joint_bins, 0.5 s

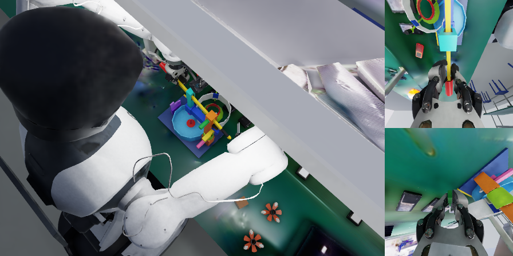R joints 33 -76 -86 -83 -134 31 -21, 431 -219 69, -6 30 -95, -67 70 27, 10. L joints -60 -76 44 -102 -31 -32 -55, 356 62 314, 0 -2 -100, -100 1 0, 8. Camera 54 -318 1131, 24 25 -94, 71 -70 0

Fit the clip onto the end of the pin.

114 143 144 157 207 134 68 0 128 128 128 128 128 128 128 0
